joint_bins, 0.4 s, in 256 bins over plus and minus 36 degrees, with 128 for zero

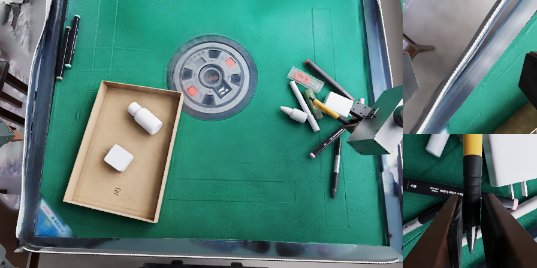R joints -18 45 5 -79 82 65 -7, 532 -337 62, 14 17 -97, 79 -62 0, 12. L joints -115 -107 73 -118 24 120 -26, 460 451 92, 26 1 -96, 63 -76 17, 72. Camera 337 -16 758, 24 4 -97, 3 -100 -3

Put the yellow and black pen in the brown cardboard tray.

131 156 128 141 125 132 131 0 128 128 128 128 128 128 128 255
